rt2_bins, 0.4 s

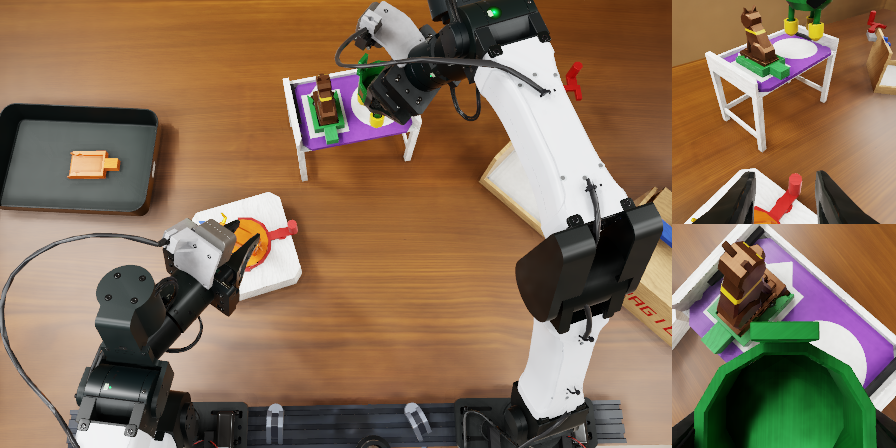R 440 -50 216, 22 45 -87, 81 -57 -9, 64. L 239 141 195, 77 -56 -30, -58 -81 1, 31. Camera 29 22 903, 30 0 -95, -1 -100 0

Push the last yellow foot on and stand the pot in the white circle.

0 136 131 125 122 123 124 117 128 128 128 129 128 128 175
